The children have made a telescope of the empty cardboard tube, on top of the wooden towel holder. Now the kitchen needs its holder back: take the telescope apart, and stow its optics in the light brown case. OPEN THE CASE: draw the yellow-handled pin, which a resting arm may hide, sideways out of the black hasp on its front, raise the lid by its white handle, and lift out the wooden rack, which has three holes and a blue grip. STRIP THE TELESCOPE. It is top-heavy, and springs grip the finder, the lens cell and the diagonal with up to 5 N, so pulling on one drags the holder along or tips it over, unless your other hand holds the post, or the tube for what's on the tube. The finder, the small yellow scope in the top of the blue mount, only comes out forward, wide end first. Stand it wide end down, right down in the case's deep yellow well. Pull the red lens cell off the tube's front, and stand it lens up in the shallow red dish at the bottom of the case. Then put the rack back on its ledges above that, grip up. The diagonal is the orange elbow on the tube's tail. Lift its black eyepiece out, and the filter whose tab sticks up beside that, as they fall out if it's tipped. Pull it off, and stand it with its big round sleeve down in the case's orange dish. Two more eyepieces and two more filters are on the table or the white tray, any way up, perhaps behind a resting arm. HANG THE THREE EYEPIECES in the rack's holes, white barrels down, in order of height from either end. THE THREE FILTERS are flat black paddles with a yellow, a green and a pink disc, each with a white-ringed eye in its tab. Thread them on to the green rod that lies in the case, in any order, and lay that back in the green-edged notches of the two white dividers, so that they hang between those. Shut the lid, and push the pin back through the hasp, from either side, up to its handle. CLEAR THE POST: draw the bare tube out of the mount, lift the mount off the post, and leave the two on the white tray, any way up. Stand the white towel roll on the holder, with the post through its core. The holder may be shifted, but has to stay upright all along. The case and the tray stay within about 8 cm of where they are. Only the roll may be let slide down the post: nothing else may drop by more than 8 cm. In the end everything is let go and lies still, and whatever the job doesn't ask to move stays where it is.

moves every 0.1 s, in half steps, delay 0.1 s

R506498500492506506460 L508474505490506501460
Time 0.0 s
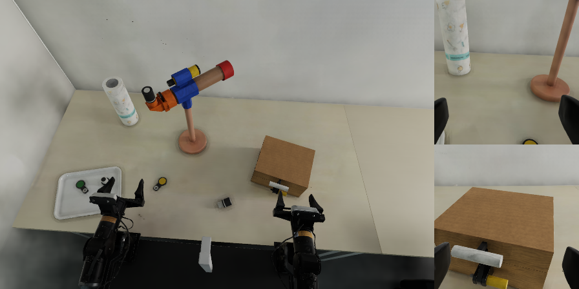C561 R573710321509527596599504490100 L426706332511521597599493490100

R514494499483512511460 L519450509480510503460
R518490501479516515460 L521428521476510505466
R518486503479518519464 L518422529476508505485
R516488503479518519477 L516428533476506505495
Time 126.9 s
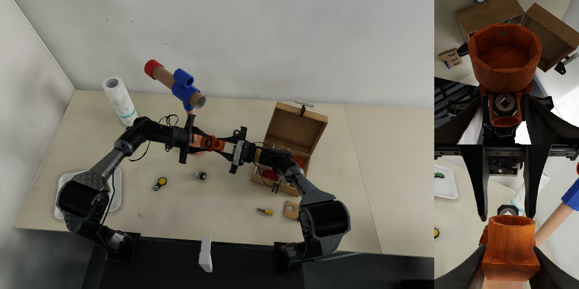C561 R504693361410523538525456586036 L497688359586550508519453586036

L504504504
L502502504
L502502504
L500502504
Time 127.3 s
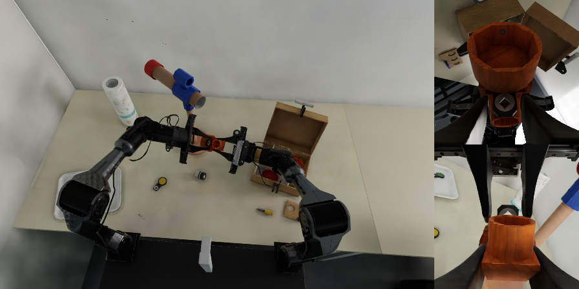C561 R504693361410523538525456586036 L497688359586550507520453586031

L500504502500500500469
L500502500500500500469
L500502500500500500481
L500502500500500500481
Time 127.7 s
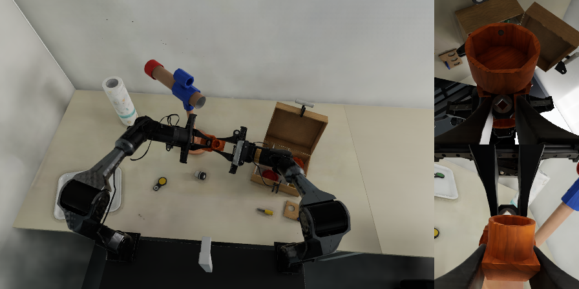C561 R504693361410523538525456586036 L497689359586550507520453586020

L500502500500500500481
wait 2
L490484493
L479466487
L471452482
L467440478
L464434476
L464434476
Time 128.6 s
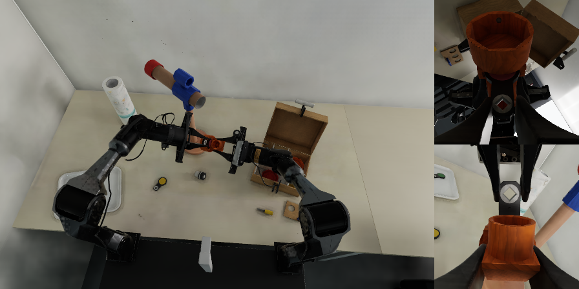C561 R504693361410523537524456586036 L494683357586550508520453586020

L475454482
L485472487
L493486490
L496488492
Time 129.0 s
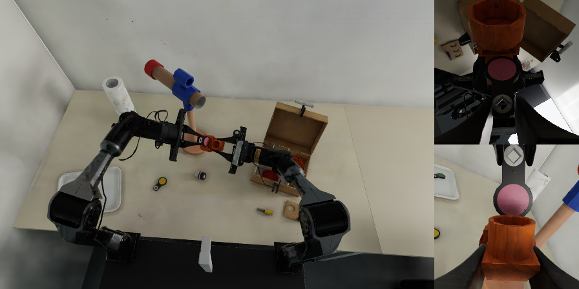C561 R504693361410523537524456586036 L491677356586550508520453586020

L496488492
L496488492
L496490494
L498494496
hold
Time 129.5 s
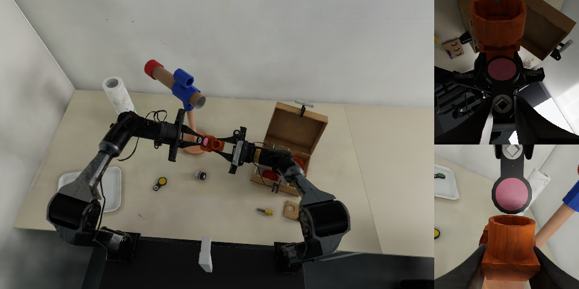C561 R504693361410523537524456586036 L490676355586550507520453586020

hold
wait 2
R507486516508508502490
R514474533516514505490
R527460552524526505490
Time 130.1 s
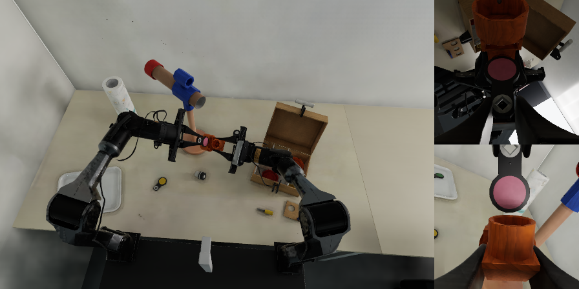C561 R504692362410522539526454585036 L490676355586550507520453586020

R536452564528532506490
R544448569530538504490
R550446567530540502490
R537460546522528501490
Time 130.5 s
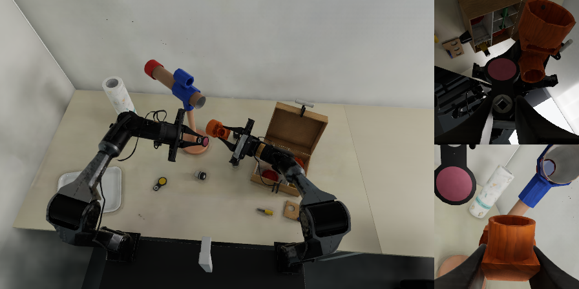C561 R510687372418513556541444572036 L490676355586550507520453586020

R543462541520528499490
R551462545520532499490
R542468535516526499490
R550470537514530497490
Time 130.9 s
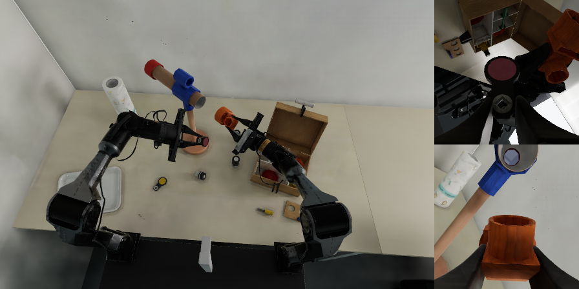C561 R517682380429506571552437558036 L490676355586550507520453586020

R558470538512534495490
R548474529510528495490
R558478528508530494490
R566480530506534494490
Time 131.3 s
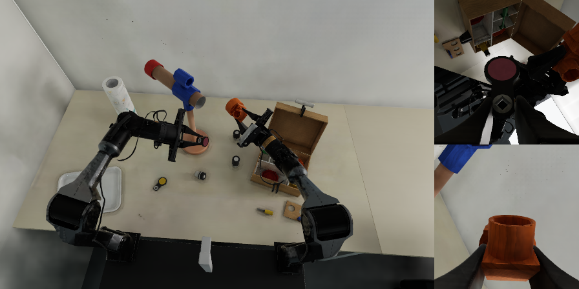C561 R525680386443504582559432545036 L490676355586550507520453586020

R556482525504528494490
R563490520500530492490
R571496518496534492490
R559496512496528494490
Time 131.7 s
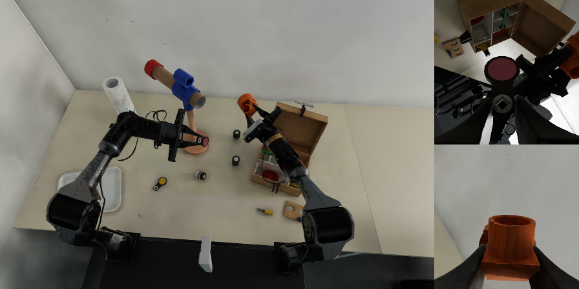C561 R535679391458507591563430534036 L490676355586550507520453586020

R563506508488528495490
R568514502482528493490
R552510499486522495490
R552518493480522495490
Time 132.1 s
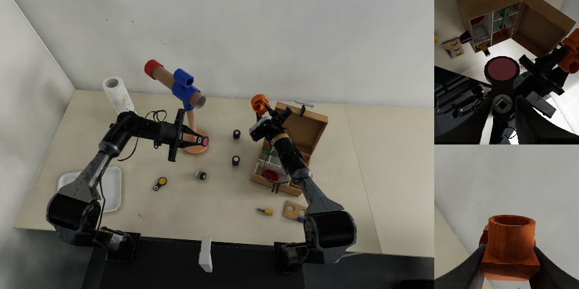C561 R546683392474516595565430530036 L490676355586550507520453586020

R555526487474522498490
R563536476468524498490
R564540468464524498490
R560542458462524500490
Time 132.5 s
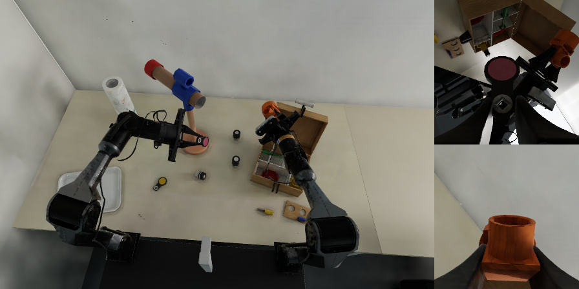C561 R556689390487533594568434532036 L490676355586550507520453586020

R557542452460524502490
R553538445460524504490
R552536441460524504490
R533520458476514503490
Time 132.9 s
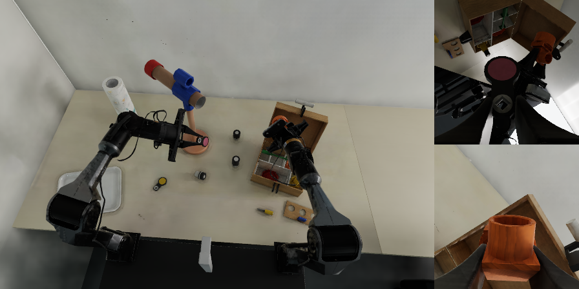C561 R566698382500555584573443537036 L490676355586550507520453586020

R529522456474514502490
R529526448470514504490
R533534444460514504490
R535536446456514505490
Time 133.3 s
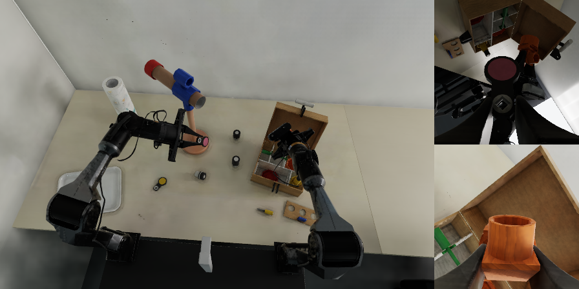C561 R571703374505569572578452540036 L490676355586550507520453586020

R536538460456508505490
R536544470454506507490
R543550479452504507490
R547550485450502507490
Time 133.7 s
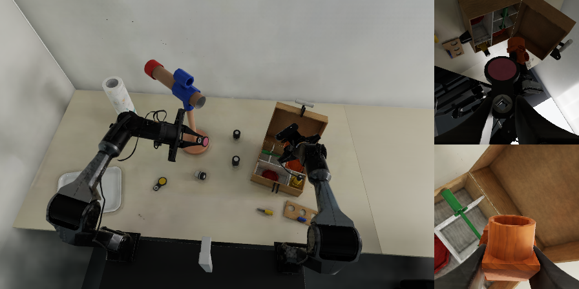C561 R577709368506585553583466545036 L490676355586550507520453586020

R551548489452500509490
R549546489457498511490
R533532488469498510490
R517532489480498507490
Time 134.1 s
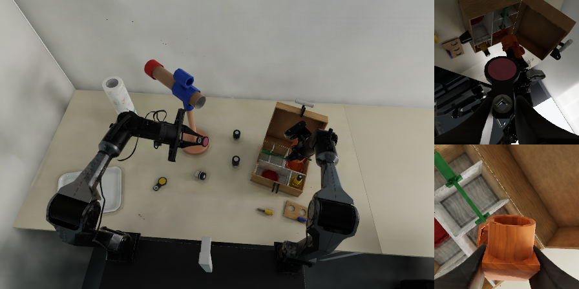C561 R586717367501595530585483550036 L490676355586550507520453586020

R509532491488498505490
R508534494490498503490
R506526496492498500490
R502522496
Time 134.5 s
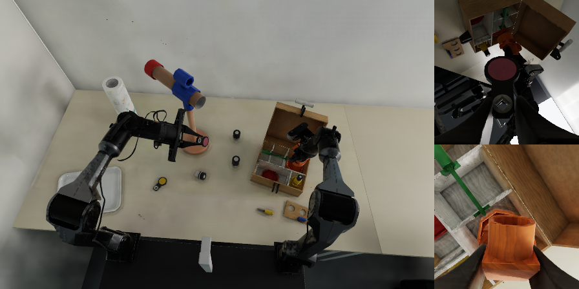C561 R588722366498597523585489551036 L490676355586550507520453586020

R502520496
R502522496
R500526496
R500526496
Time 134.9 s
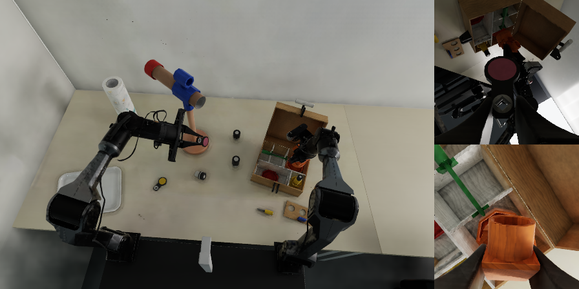C561 R588724366498597523585490552036 L490676355586550507520453586020

R500524496
R500518494
R498512494
R498508494
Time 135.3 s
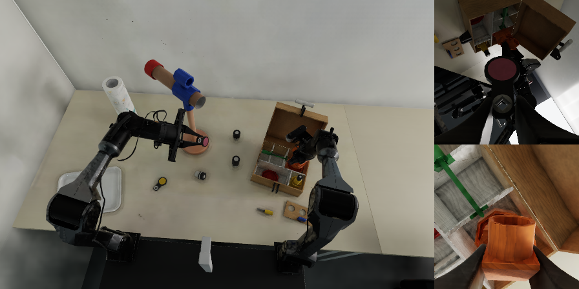C561 R588727366498597523585489551035 L490676355586550507520453586020

R498508494
R498506494
R498508494
R498506496
hold
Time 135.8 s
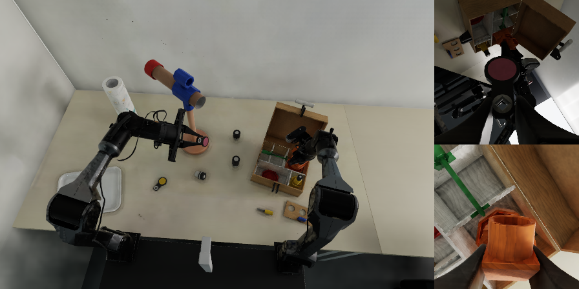C561 R588727366498598522585490552035 L490676355586550507520453586020

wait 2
R502506500
R500510502
R500514502
R500514502
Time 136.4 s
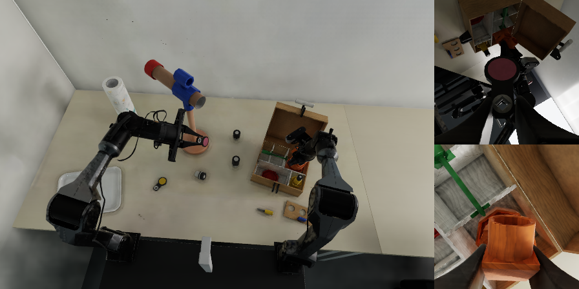C561 R588728366498598522585490552035 L490676355586550507520453586020

R500510502
R500504502
hold
hold
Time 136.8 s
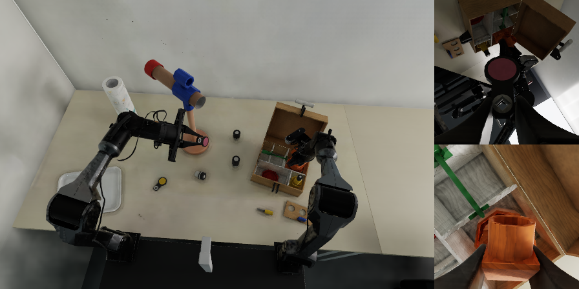C561 R588730366498598522585490552035 L490676355586550507520453586020

R498500496
R496500492
R495500488
R495498484
R497498490
R498502492
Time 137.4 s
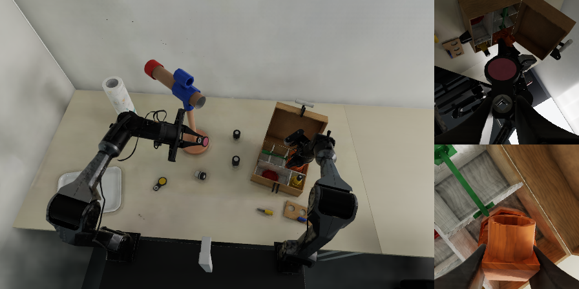C561 R587731365498598522585490552035 L490676355586550507520453586020

R498506492
R498508492
R500506498492500502490
R502506502486500505490
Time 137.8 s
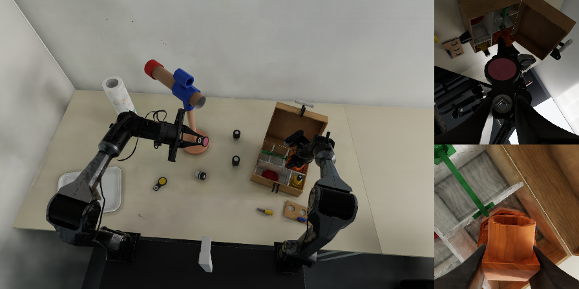C561 R587732365499597523585489552035 L490676355586550507520453586020

R502504504486500505490
R502500508484500507490
R504500508482500507490
R504498506486500505490
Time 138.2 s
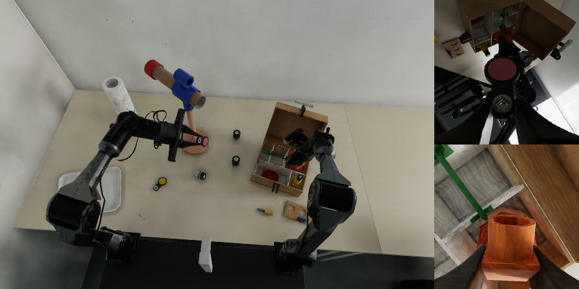C561 R588733366496599515585495553035 L490676355586550507520453586020

R502496502492502504490
R502494500
R502494500
R502494500
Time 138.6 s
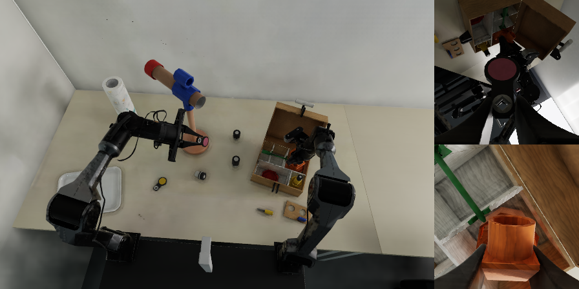C561 R588734367495599511585499553035 L490676355586550507520453586020

R502494500
R502496500
hold
hold
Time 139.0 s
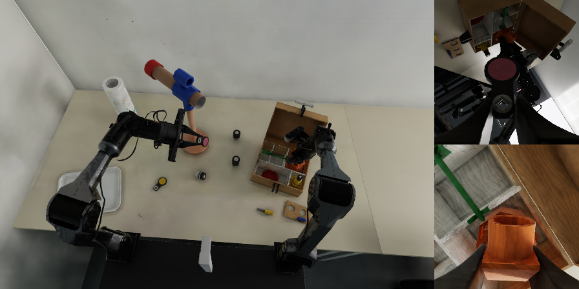C561 R588733367494599511585499553035 L490676355586550507520453586020

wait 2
R500508500
R500516500
R500514500
R500512498
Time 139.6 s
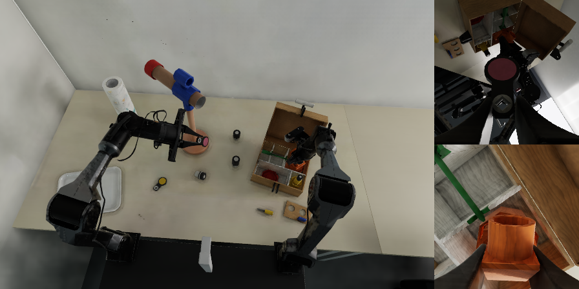C561 R588734367494599510585500553035 L490676355586550507520453586020

R500508498500500498514
R500506498500500498514
R500506498500500500512
R500506498
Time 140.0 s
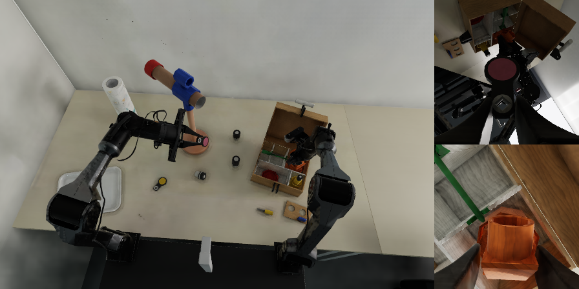C561 R588734367494599510585500553047 L490676355586550507520453586020

R500506498
R500504498
hold
R500472498
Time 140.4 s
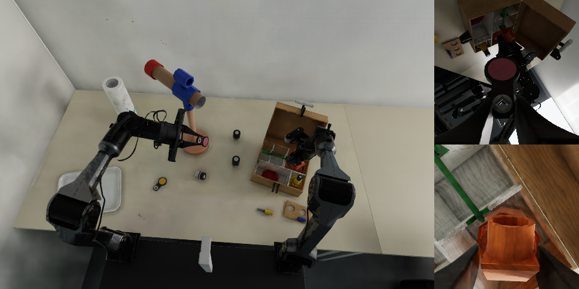C561 R588735367494599510585500552048 L490676355586550507520453586020

R500442496
R492416495500492494500
R482404493501486490500
R467424492501474482481
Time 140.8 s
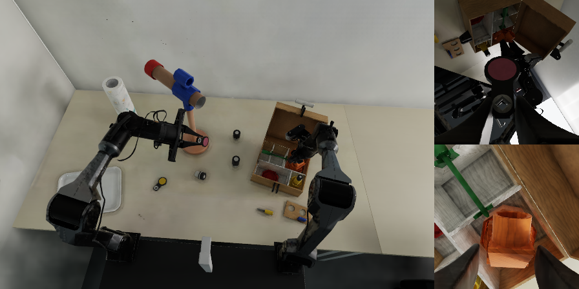C561 R587727366494599510584499554048 L490676355586550507520453586020

R455448491499466476481
R448470495498460472491
R446480503498460470500
R443498516496464472500
